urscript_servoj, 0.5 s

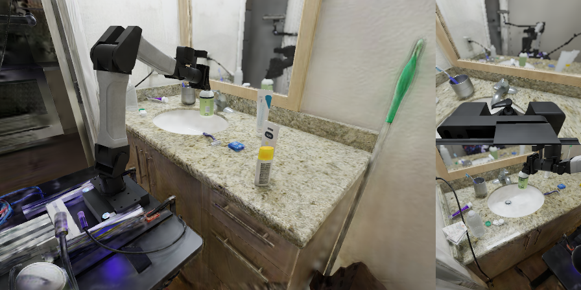R joints 17 104 76 12 4 1, 531 148 156, 94 21 -25, 22 -98 1, 22. Camera -175 -576 374, 66 60 -45, 68 -73 2
servoj([0.2940, 1.8114, 1.3325, 0.2172, 0.0724, 0.0097])
rq_move(179)

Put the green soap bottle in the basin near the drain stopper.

servoj([0.4180, 1.8692, 1.2435, 0.3378, 0.2166, 0.0715])
rq_move(255)
